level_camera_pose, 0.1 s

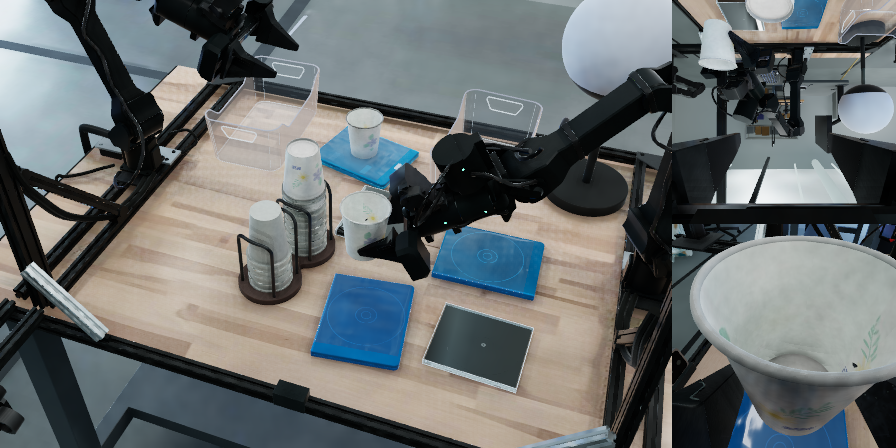R 43 745 816, -88 47 6, 7 0 100, 57. L -84 561 1005, 88 35 -33, 35 -1 94, 79. Camera 917, 0 66 75, 100 0 0
R511686454412547506507500600057 L479640501588535467535499594079

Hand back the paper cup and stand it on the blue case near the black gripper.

R512693452412547502502500600054 L479640501588535467535499594080
